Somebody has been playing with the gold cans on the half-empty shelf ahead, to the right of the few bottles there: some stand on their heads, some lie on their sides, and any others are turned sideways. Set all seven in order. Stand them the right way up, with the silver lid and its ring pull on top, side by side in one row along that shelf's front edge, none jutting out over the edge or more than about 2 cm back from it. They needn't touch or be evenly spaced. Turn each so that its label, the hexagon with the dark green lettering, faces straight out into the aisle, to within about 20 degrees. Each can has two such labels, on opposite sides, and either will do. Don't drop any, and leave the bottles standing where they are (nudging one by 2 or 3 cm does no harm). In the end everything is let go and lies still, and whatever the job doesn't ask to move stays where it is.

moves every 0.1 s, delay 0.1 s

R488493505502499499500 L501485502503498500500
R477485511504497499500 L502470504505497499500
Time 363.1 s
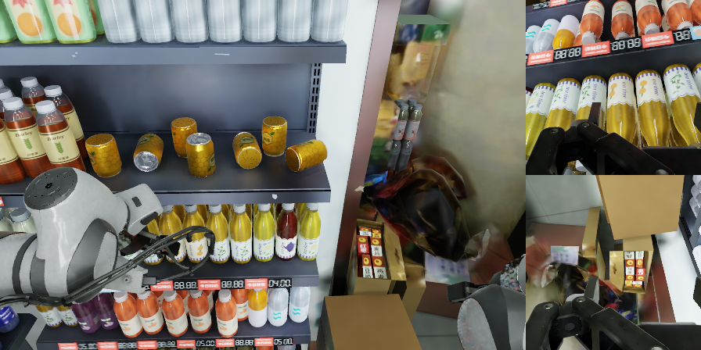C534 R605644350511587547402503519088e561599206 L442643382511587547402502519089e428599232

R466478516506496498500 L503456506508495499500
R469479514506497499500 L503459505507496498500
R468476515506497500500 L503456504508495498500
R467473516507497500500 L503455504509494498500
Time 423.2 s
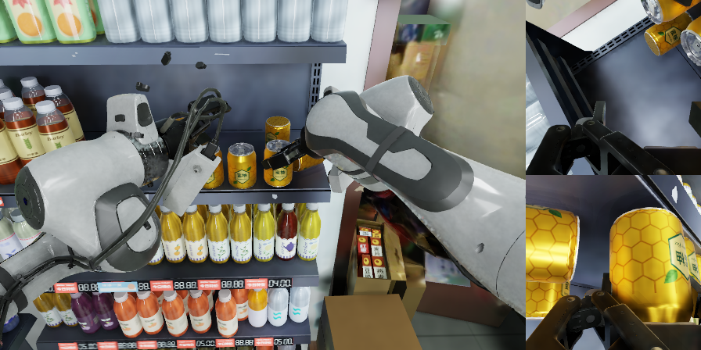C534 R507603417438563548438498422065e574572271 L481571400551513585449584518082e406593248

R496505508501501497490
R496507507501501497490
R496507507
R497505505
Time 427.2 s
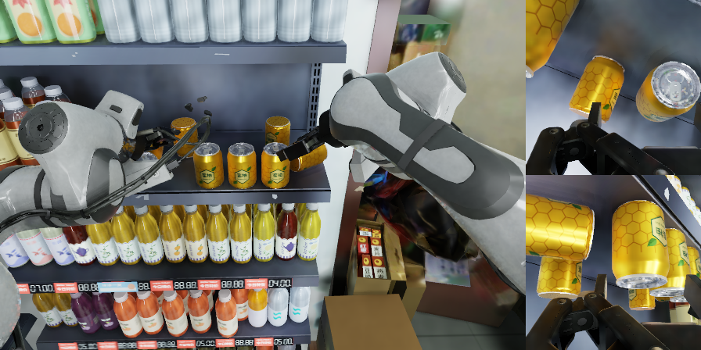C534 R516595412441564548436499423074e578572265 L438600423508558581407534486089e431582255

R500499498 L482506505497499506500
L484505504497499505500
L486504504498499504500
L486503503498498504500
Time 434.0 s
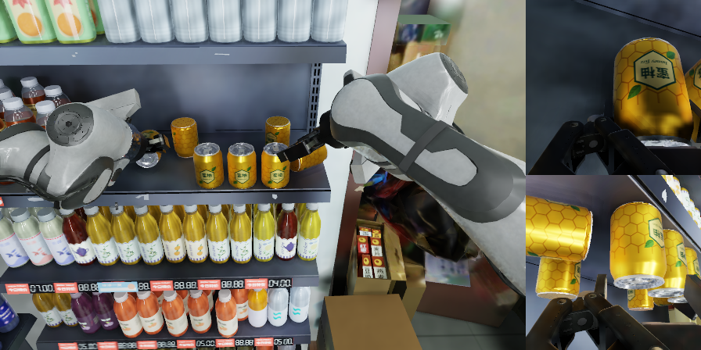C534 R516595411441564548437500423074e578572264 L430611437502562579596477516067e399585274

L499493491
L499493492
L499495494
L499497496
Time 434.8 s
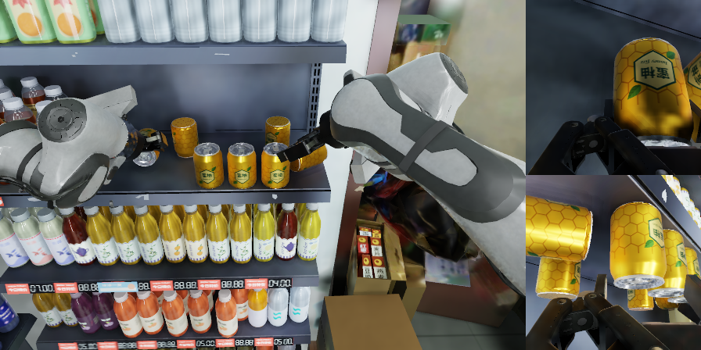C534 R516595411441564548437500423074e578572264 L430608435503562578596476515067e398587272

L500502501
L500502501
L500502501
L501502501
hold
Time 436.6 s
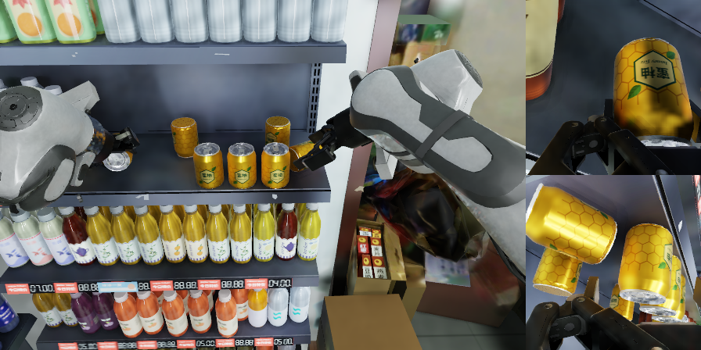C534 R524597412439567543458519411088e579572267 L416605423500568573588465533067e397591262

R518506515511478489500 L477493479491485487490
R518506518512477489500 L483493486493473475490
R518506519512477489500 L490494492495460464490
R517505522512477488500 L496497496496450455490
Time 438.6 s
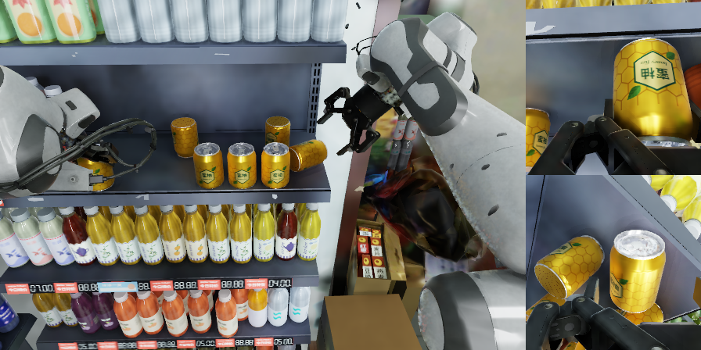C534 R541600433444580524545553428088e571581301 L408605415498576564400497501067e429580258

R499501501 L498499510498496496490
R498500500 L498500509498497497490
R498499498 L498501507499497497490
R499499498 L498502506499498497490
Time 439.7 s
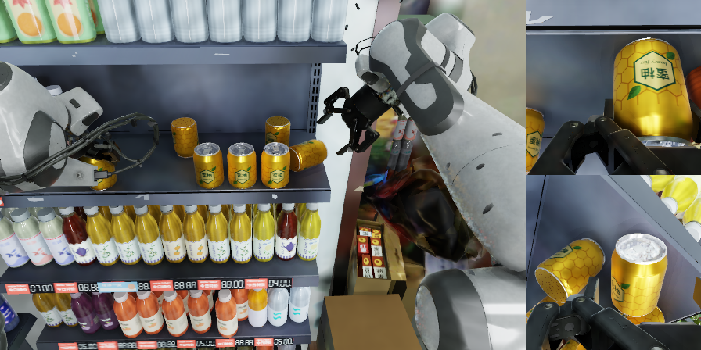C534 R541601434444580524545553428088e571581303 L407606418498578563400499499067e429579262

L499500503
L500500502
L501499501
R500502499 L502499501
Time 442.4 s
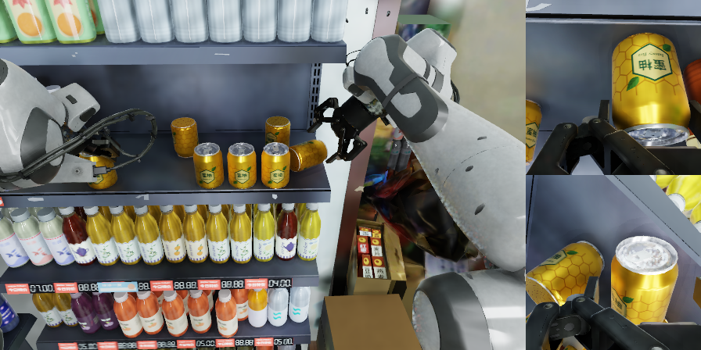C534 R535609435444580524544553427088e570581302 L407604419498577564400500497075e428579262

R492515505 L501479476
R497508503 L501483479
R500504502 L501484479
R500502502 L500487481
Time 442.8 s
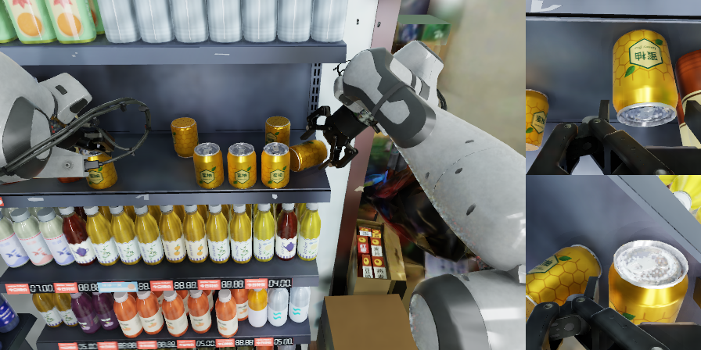C534 R532613436444580524544552427088e569581302 L407597413499577564400500498075e428580258

R500501502 L500488482
L500490485
L500496490
L499501494
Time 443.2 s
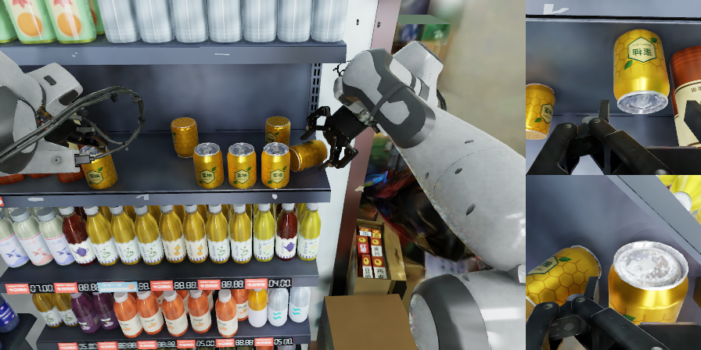C534 R532613436444580524544553427088e569581302 L407592409499576565400501498075e428582255

L499506497
L499507499
R501501501500500500460 L499507499
R501501501500500500460 L499507499
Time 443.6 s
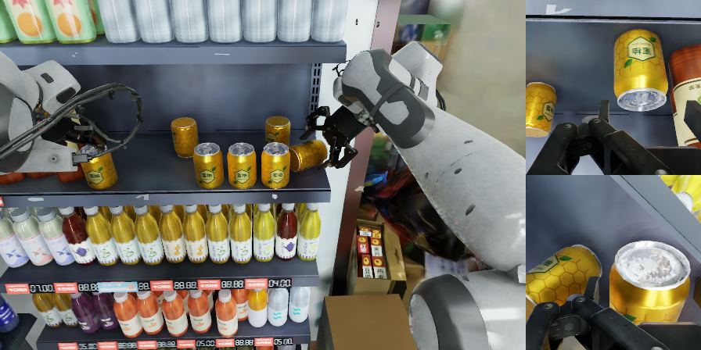C534 R532613437444579524544553428088e569581302 L407591408499576565400501498075e428582255

R501501501500500500460 L499506500
R500501501500500500460 L499505501
R501497500500500500460 L500504501
R502494499500500500460 L500503501
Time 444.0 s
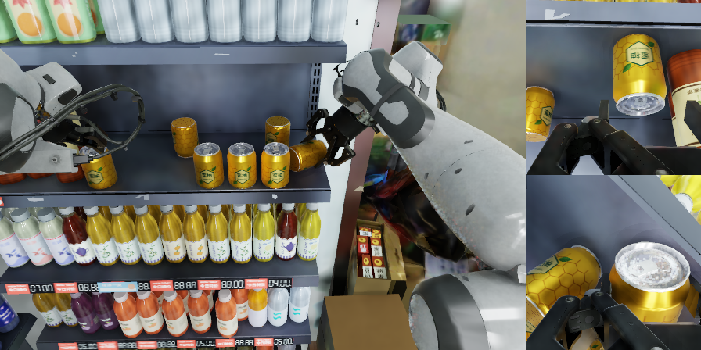C534 R532613437444580524544553428066e569581302 L407592407498578563400500497075e429582255

R503492499500500500460
R504490499
R504487498
R504484497
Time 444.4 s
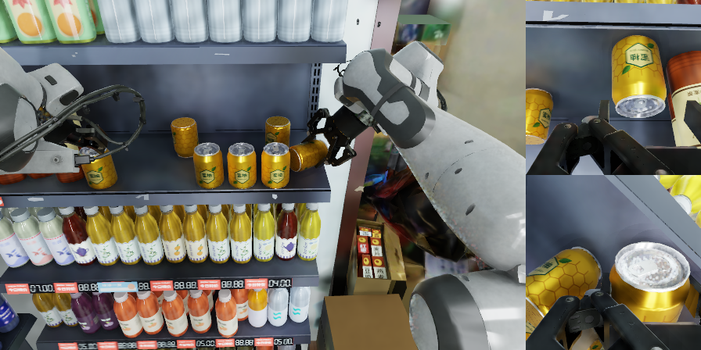C534 R533613437445580524544553428066e569581302 L407593408498578563400500497075e429582255

R503482497
R502482496
R501484496
R501486496
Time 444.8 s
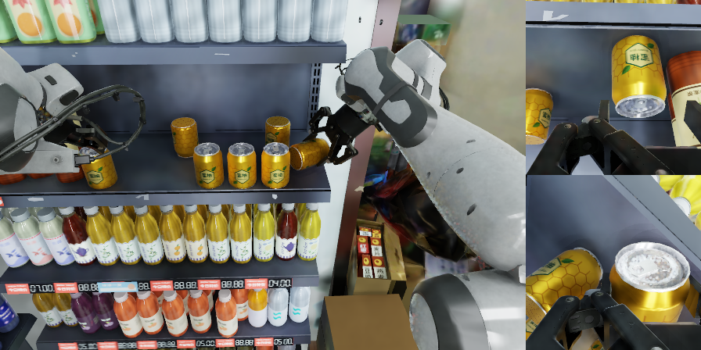C534 R534612437445580525544553428066e569581302 L407593408498578563400500497075e429582255

R501487496
R501487496
R501489497
R501492499
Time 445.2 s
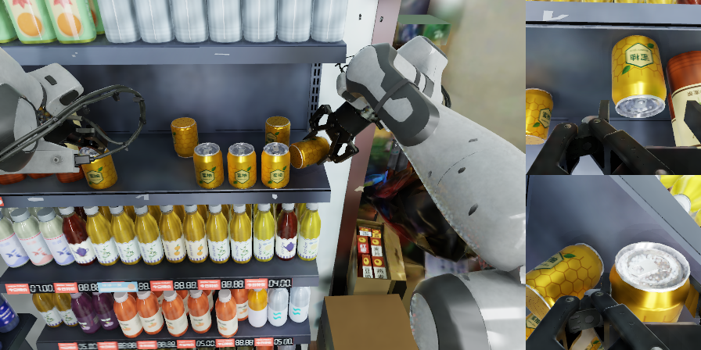C534 R534610436445580524545553428066e569581302 L407593408498578563400500497075e429582255

R501497500
hold
R499502501
R498502501
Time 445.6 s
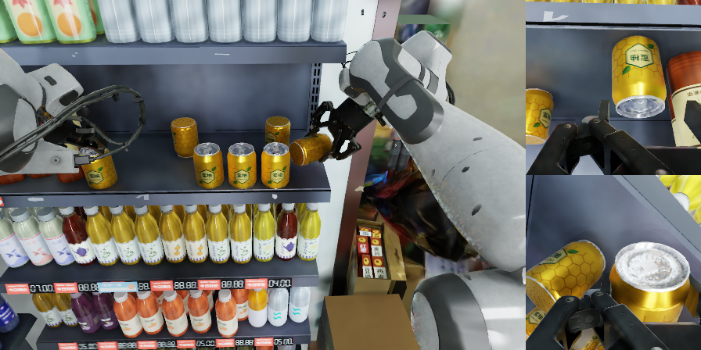C534 R534608436444580524545553428066e569581302 L407593407498578563400500497075e429582255

R498502502
R499502502
R500502502
R500501502
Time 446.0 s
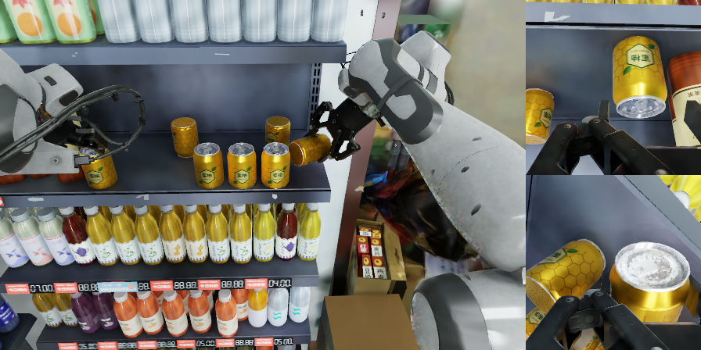C534 R534609436444580524544553428066e569581302 L407593407498578563400500497075e429582255

hold
hold
hold
hold
R501496497501503504490 L512498510503502500514
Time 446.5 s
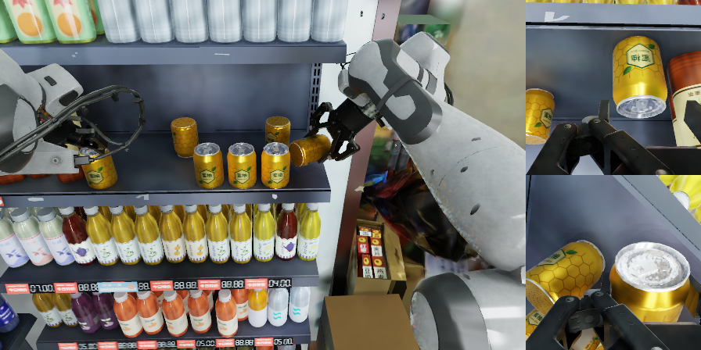C534 R534609436444580524545553428066e569581302 L407593407498578563400500497075e429582255

R503494493501506509490 L524496519506504500514
R503491489501508512490 L534495525508505500511
R502490483500508516490 L542496529509506500500
R501489477500508518490 L544496531509506500500
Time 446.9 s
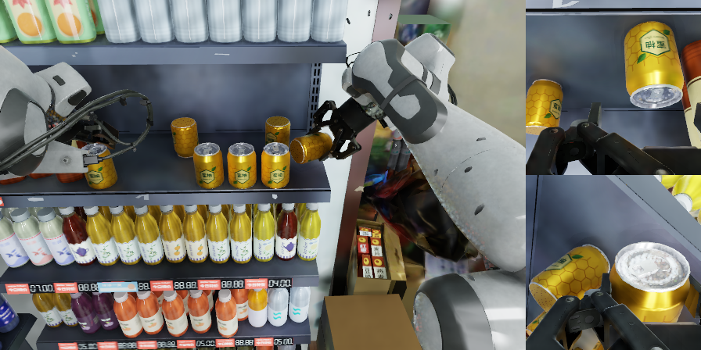C534 R535608437442577527539555426066e570580301 L412591412500574568400500501089e429582256

R500489475500508518490 L543497530508506499500
R499489473501508519490 L543500531509506499500
R498489471501508519490 L543502531509507498500
R498490471501508519490 L542504530509507498500
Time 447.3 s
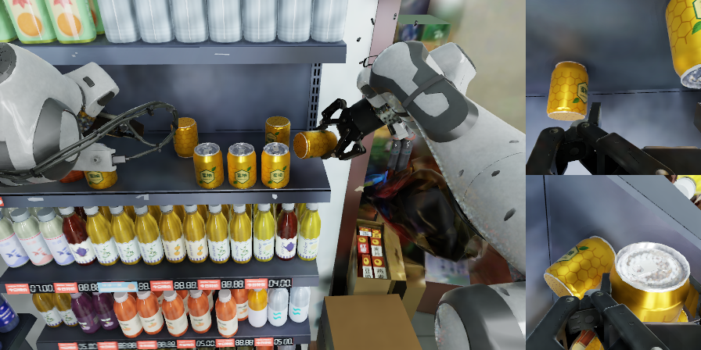C534 R536604434434568531525559423066e573578294 L424590421505566575400499507089e428580258

R496492469501508519490 L543507529508508498500
R494494468501508519490 L543510529509508498500
R493496468501507519490 L542511529508508498500
R494499473490513520490 L541513530508508498500
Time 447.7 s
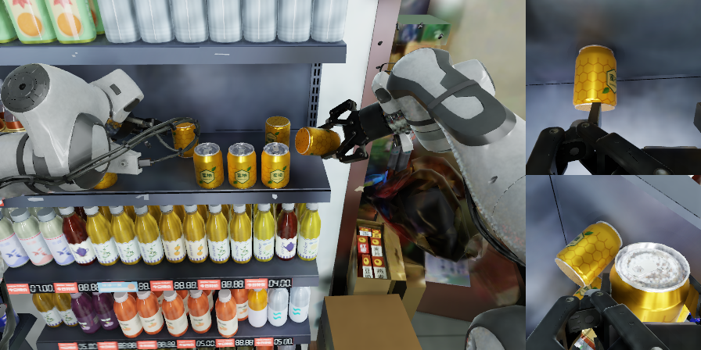C534 R536601429427558537510562422066e575575286 L435592429511559580401500514089e426579263

R495501478479519522490 L541513531508508497500
R496502484472522522490 L540513530508508497500
R497502488464527525490 L529509522505505498500
R498502490458531528490 L519505514503503499500
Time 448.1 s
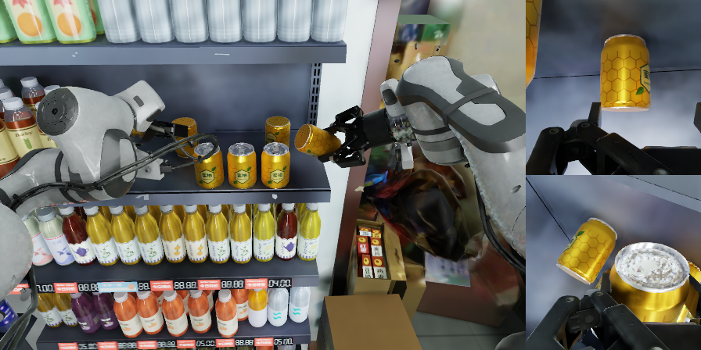C534 R535600425424552538486544411066e577574280 L445596437518551584402500521089e425577269

R499502491453534531490 L510500507
R499502492452535532490 L506498503
R499501492451535532490 L505498502
R499501492451535532490 L506498502
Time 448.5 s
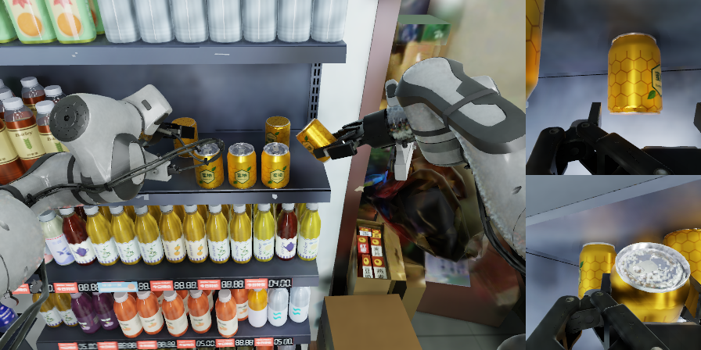C534 R535600425424552539450492413066e577574280 L447597440519550585402500522089e424576272

R499501492451535532490 L506498501
R499501492450535531490 L504498501
R499501492450535531490 L502498502
R499501492450535531490 L500498502
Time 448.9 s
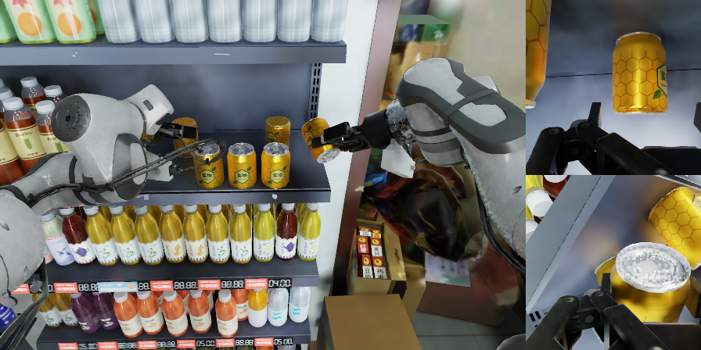C534 R535600425424552539435440454066e577574280 L449597440520550584403500523089e424576272

R499501492450535531490 L500499502
R499501492450535531490 L500499501
R499501492451535531490
R499501492451535531490
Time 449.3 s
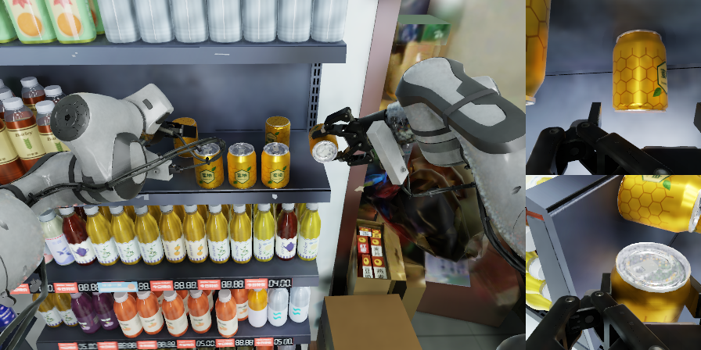C534 R535600425424552539449415515066e576574280 L449596440520549585403501523089e424576272

R499502492450535531490
R499502492450535532490
R499502492450535532490
R499502492450535532490
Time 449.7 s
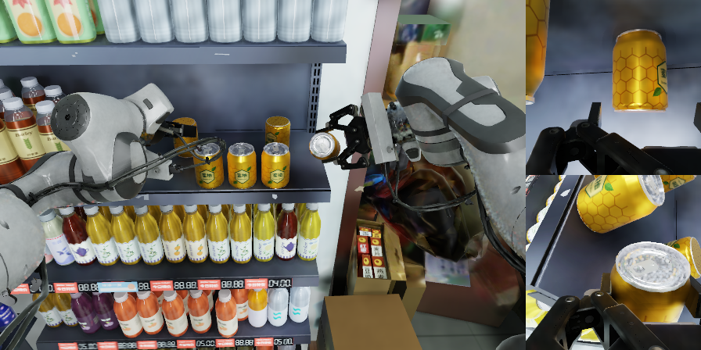C534 R535600425424552539486429569066e576574280 L449596440520549585403500523089e424576273

R498502492450535532490
R498502492450535532490
R495502485464527530490
R491501478478520528490
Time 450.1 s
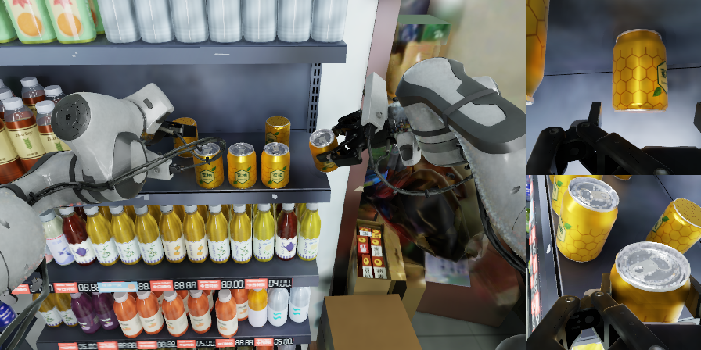C534 R535600425424552539529473592066e576573279 L449596440520549585403500523089e424576273

R487503474489515526490
R486505471494513523490
R489506473496510517490
R489507479497507512490
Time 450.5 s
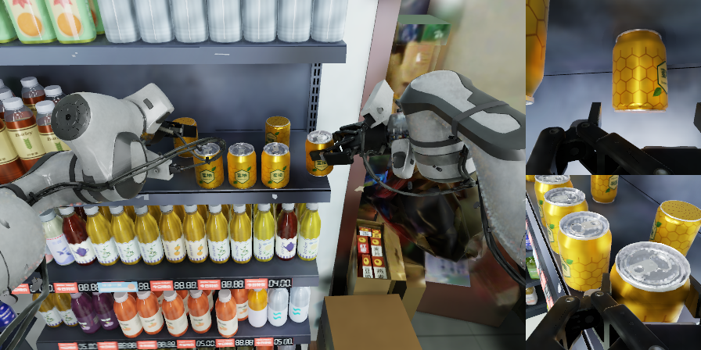C534 R532599423420540544546494589066e577573274 L449596440520549585403500523089e424576273

R489507485498504508490
R489506490499503506490
R489507493499503505490
R491508494499502504490
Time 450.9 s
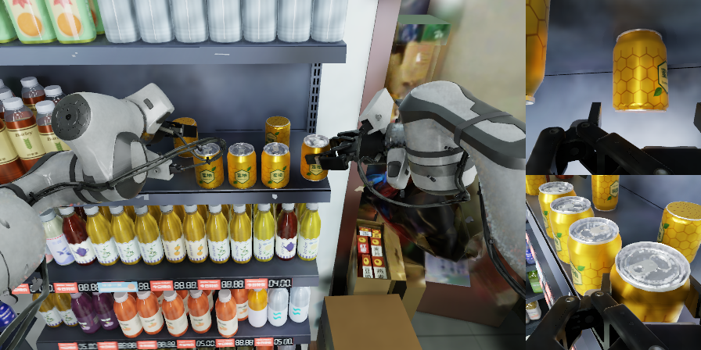C534 R529600420419536546549498587066e577572271 L449596440520549585403500523089e424576273

R493510494499502504490
R494512495499502503490
R496511495500502503490
R496509495500502503490
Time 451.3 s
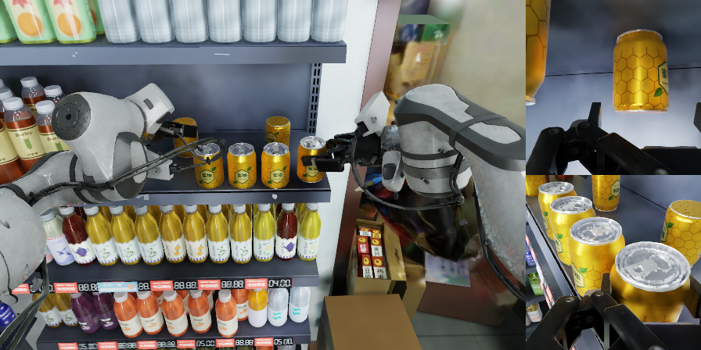C534 R528601420419536546549499587066e577572271 L449597440520549584403500523089e424576273

R497507495500502503490
R498506495
R498506495
R498506495
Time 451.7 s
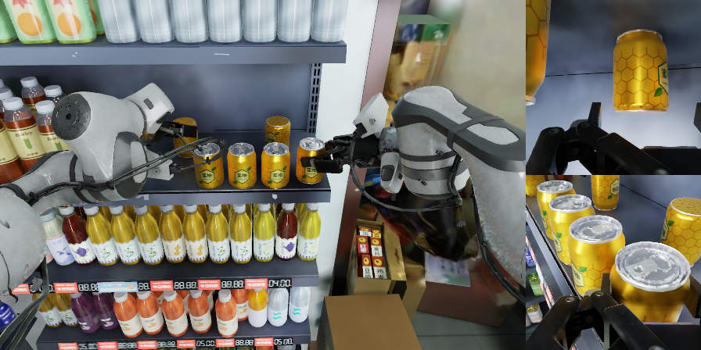C534 R527602421419536547550500587066e577572271 L449597440520550584403500523089e424576273

R498505494
R500502494
R501499494
R502498495
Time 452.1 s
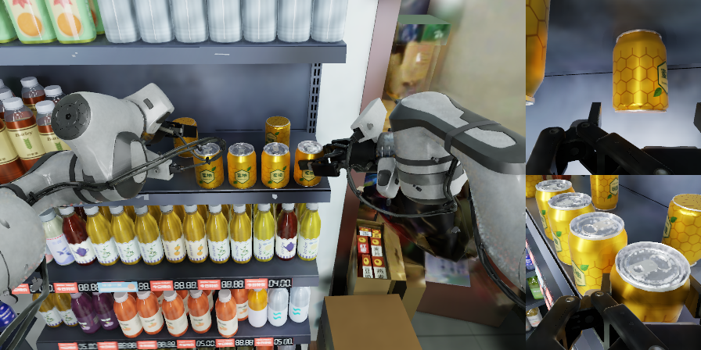C534 R526604420419535548551500586066e577572270 L449597440520550584403500523089e424576273

R502498497
hold
hold
hold
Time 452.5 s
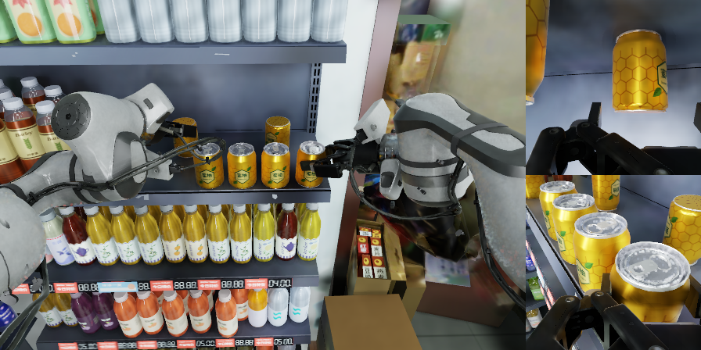C534 R527603419419534548551500586066e577572269 L449597440520550584403500523089e424576273

R499501502
R499501502
R500501502
R500501502
R500501502500499500514 L503508512
R500501502500499500508 L507515525
R500501502500499500508 L509519531
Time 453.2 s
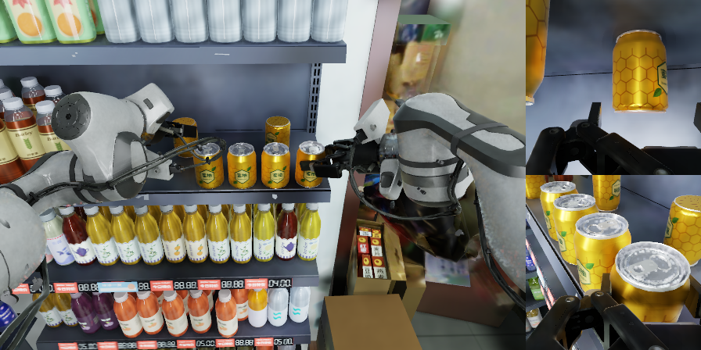C534 R527603419419534548551500586068e578572269 L449597441520550584403501523089e424576274

R506499498 L511519538
R511497494 L512518541
R521493487 L509512536502501502500
R528489480 L507507529503501502500
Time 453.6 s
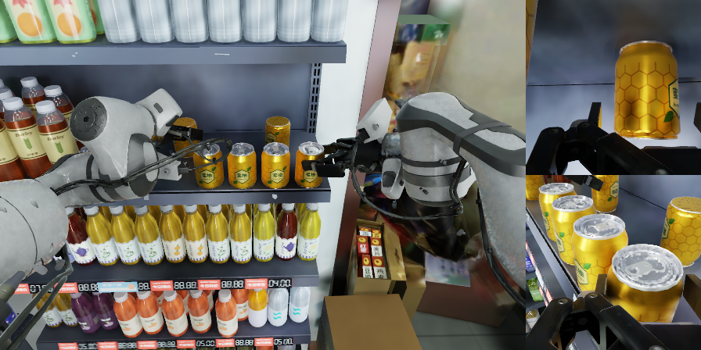C534 R529602419419533548551500586074e578572268 L451604448520552583403502522089e426574281

R524492481 L504501520503501502500
R524494478 L502498514504501501500
R522498478498499497500 L501497510503501501500
R521501477497499497500 L500497508503501501500
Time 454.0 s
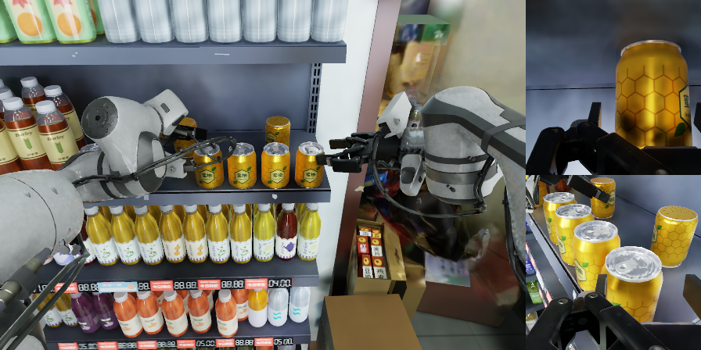C534 R536597416419531549551499586074e579572265 L452605452520552583403502522089e427573286

R518503478496499498500 L501497507503501501500
R512506481496499498500 L501498507503501501500
R507508485496499498500 L501499507503501501500
R503510488496499498500 L501500506
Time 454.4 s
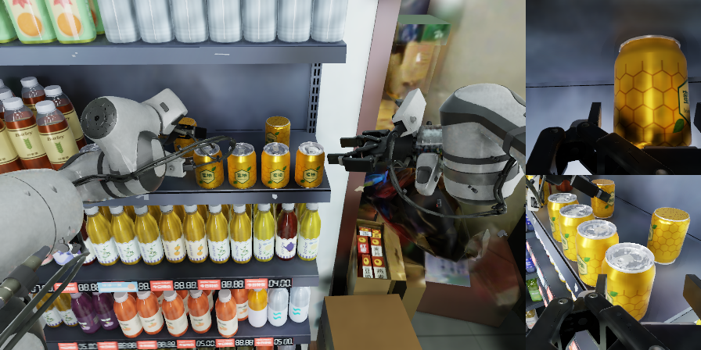C534 R540595414419531549551498586074e580572262 L452605453520551584403502523089e427573286

R502511489496499498500 L501500504
R502511490495499498500 L500500502500500501460
R502511490496499498500 L500499500500500500460
R501508491496499499500 L500499499500500500460
